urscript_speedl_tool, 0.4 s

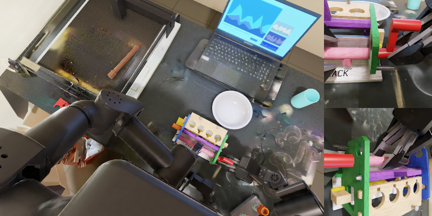R 253 842 15, -60 73 34, 48 -1 88, 18. L 148 837 65, 55 67 50, -33 73 -60, 35. Camera 899, 0 96 28, 100 0 0

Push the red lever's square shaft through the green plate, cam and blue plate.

speedl(in_tool([0.000, 0.000, 0.000, 0.00, 0.00, 0.00]), a=5) # right
rq_move(255) # right
speedl(in_tool([-0.014, -0.050, -0.117, 0.01, 0.00, 0.00]), a=5) # left
rq_move(167) # left
